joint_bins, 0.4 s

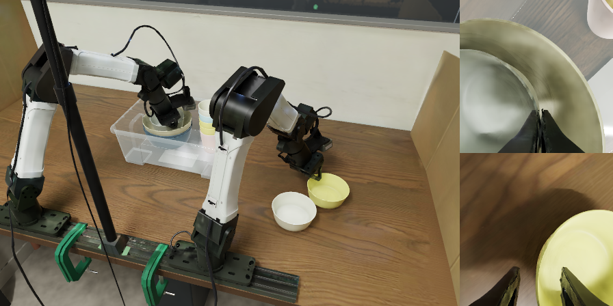R joints -22 106 60 -17 19 7, 359 -457 52, 27 -46 -85, -59 -77 23, 33. L joints -31 118 93 -41 -4 21, 427 18 102, 39 -12 -91, -72 -65 -22, 4. Camera -438 -412 728, 76 21 -62, 27 -96 1

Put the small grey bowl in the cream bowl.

128 130 128 130 128 128 88 128 129 130 126 128 129 0
